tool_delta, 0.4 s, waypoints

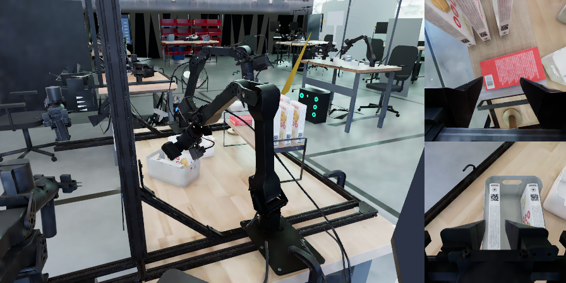R -149 451 974, -59 74 34, 51 1 86, 33. L 185 347 1294, 15 94 -31, -99 16 -1, 67. Camera 572, 0 38 93, 100 0 0

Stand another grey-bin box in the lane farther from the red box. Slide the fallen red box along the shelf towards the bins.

R498499504500500501501 L461476519489472528511
